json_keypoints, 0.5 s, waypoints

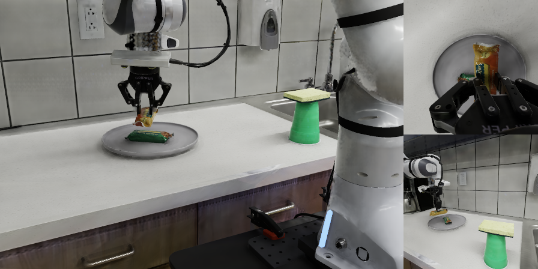R 548 200 93, 1 2 -100, 50 87 2, 28. Camera -455 546 402, 84 -43 -32, -45 -89 0
{"arm": {"points": [546.5, 197.2, 212.6, 536.1, 178.9, 92.1, 560.0, 220.2, 93.2]}}

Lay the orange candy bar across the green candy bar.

{"arm": {"points": [598.5, 175.7, 178.7, 591.3, 167.7, 58.8, 603.7, 183.5, 58.7]}}
